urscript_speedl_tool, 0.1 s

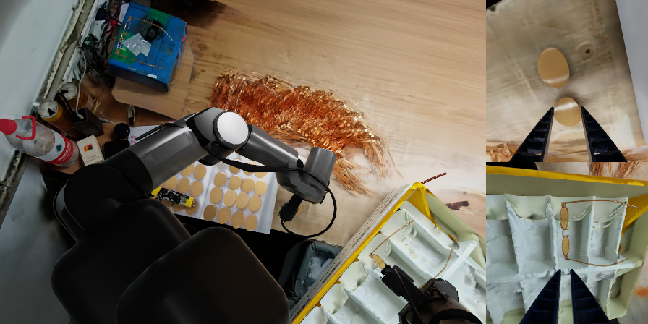R 371 805 -108, 18 97 15, 64 -23 73, 13. L 186 1114 164, 4 100 -1, -83 4 55, 36. Camera 1135, 0 97 22, 100 0 0

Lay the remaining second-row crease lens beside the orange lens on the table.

speedl(in_tool([0.000, 0.000, 0.000, 0.00, 0.00, 0.00]), a=5) # right
rq_move(223) # right
speedl(in_tool([0.000, 0.003, 0.012, 0.00, 0.01, -0.07]), a=5) # left
rq_move(131) # left
